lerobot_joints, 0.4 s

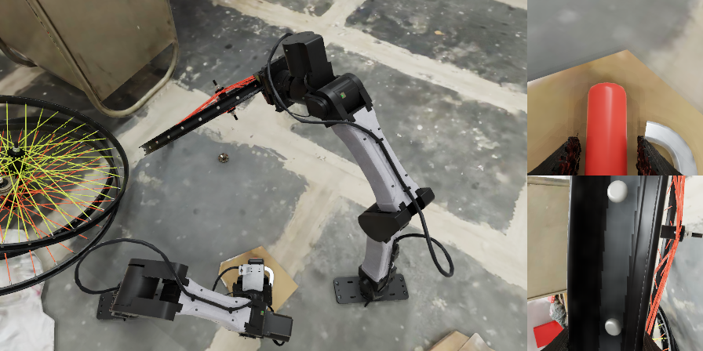R joints 34 106 137 -59 -1 89, 396 -52 430, 71 51 -48, -39 -28 -88, 25. L joints -103 116 66 -47 -51 -103, 58 -8 18, 77 -10 -62, -9 -99 4, 37. Camera -158 -33 959, 50 -2 -87, -6 -100 -2
{"right_j1.pos": 34.2, "right_j2.pos": 105.5, "right_j3.pos": 136.5, "right_j4.pos": -59.4, "right_j5.pos": -1.3, "right_j6.pos": 89.1, "right_grip.pos": 27, "left_j1.pos": -102.8, "left_j2.pos": 116.2, "left_j3.pos": 65.6, "left_j4.pos": -46.6, "left_j5.pos": -51.2, "left_j6.pos": -102.9, "left_grip.pos": 39}

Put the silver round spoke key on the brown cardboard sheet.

{"right_j1.pos": 34.2, "right_j2.pos": 105.5, "right_j3.pos": 136.5, "right_j4.pos": -59.4, "right_j5.pos": -1.3, "right_j6.pos": 89.1, "right_grip.pos": 22, "left_j1.pos": -99.1, "left_j2.pos": 105.8, "left_j3.pos": 68.7, "left_j4.pos": -56.3, "left_j5.pos": -51.0, "left_j6.pos": -97.5, "left_grip.pos": 40}
